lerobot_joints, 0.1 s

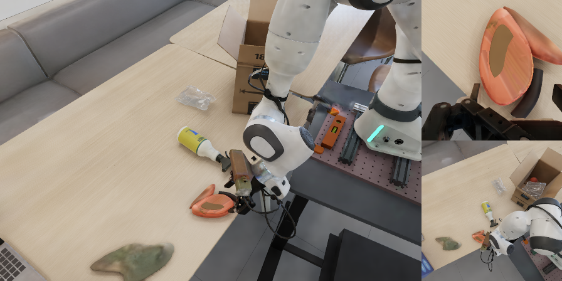R joints 34 47 15 -123 -148 153 -30, 335 413 37, 45 32 -83, 60 -80 1, 84. Camera 161 834 848, 33 -57 -75, -86 -51 1
{"j1.pos": 33.5, "j2.pos": 47.4, "j3.pos": 14.9, "j4.pos": -122.6, "j5.pos": -148.1, "j6.pos": 153.4, "j7.pos": -30.0, "grip.pos": 99}

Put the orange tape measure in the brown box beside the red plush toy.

{"j1.pos": 32.3, "j2.pos": 51.3, "j3.pos": 15.6, "j4.pos": -119.1, "j5.pos": -149.7, "j6.pos": 153.1, "j7.pos": -30.4, "grip.pos": 100}
